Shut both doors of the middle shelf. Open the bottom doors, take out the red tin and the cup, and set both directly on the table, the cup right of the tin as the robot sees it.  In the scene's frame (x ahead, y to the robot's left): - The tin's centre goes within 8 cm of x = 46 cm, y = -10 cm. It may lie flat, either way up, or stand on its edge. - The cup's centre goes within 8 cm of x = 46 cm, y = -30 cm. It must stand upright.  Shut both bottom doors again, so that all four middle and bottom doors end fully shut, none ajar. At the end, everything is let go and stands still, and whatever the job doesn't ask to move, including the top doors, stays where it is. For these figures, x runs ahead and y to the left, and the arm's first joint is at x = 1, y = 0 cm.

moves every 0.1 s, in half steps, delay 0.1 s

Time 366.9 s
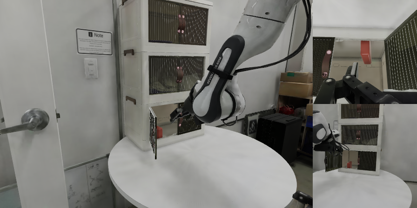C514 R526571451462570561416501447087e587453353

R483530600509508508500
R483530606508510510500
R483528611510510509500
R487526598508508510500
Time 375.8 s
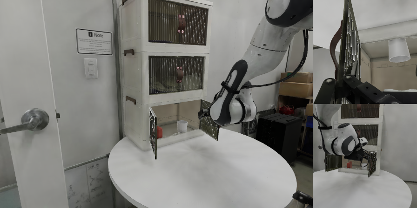C514 R570581489482566573403500477087e598469372

R426534543501488501500
R421544552501488501500
R424546555503488503500
R440536543503492503500
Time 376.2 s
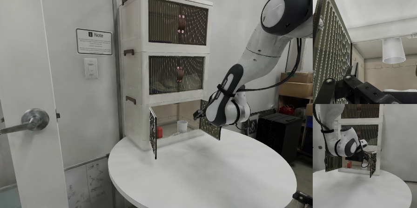C514 R563585494479566572404499472087e597474375

R445530537503492500500
R452524532503492500500
R452518529503492500500
R453516525503492500500
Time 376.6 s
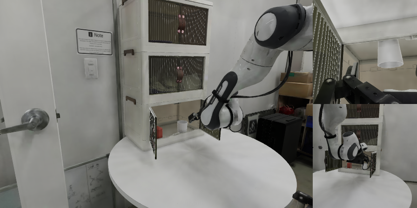C514 R558590500476565572405499469087e596482379

R457514518501494501500
R461512513500494500500
R464510510500494500500
R467508510501494499500
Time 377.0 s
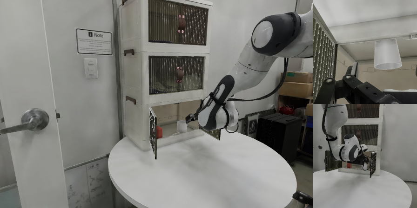C514 R555592503475565572405499468087e595486381

R467508510501494499500
R468508506501494499500
R470506503501494499500
R473504497
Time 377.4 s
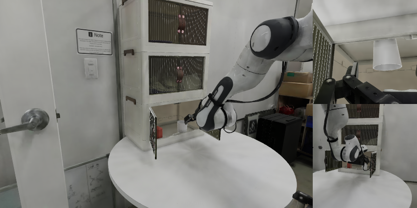C514 R553593505474565572406499467087e595489382

R474502496
R476500494
R477498493
R477498493
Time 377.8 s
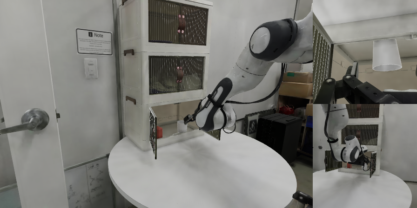C514 R553593506474565572406499467087e595490382

R478498491
R478500491
R478500491
R478500491
R478500491
R478500491
R480500493
R487500494
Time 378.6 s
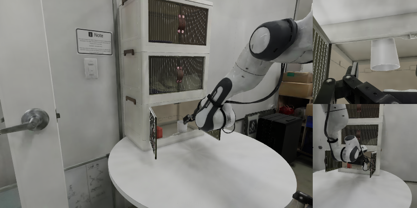C514 R551593505473565572406499466087e595490382

R493500496
hold
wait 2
R480508519503500500500
R463516542504502501500
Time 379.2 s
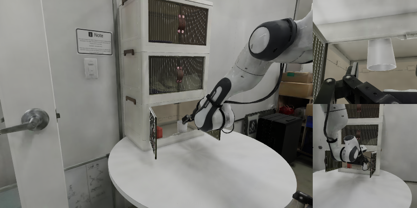C514 R550593505473565571406499465087e594490382

R454520551504504501500
R454532566506506503500
R463538571506506503500
R474536565506506503500
